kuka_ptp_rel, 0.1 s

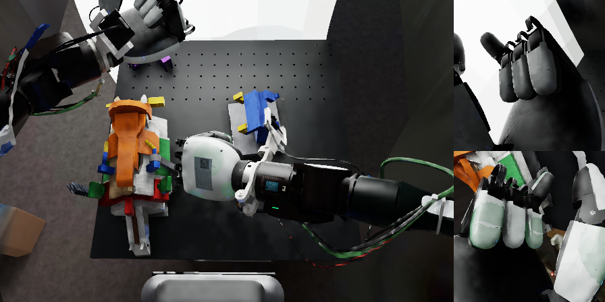R joints -24 -72 46 -39 2 -77, 379 34 81, 10 11 -99, -19 -97 -12, 24, tips 40 96 68, 43 50 76, 23 76 1, 39 72 -12, 53 71 -25. L joints 16 -61 80 -104 29 -21, 585 122 348, 83 -2 56, 34 -77 -54, 22, tips 33 -96 75, 36 -52 82, 15 -76 10, 30 -76 -4, 44 -76 -15. Camera 144 0 700, 39 3 -92, 2 -100 -3

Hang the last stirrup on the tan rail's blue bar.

R: PTP_REL {A1 -2.19, A2 0.00, A3 0.14, A4 -1.53, A5 3.37, A6 -4.10}
R: GRIP(22.7)
L: GRIP(27.2)
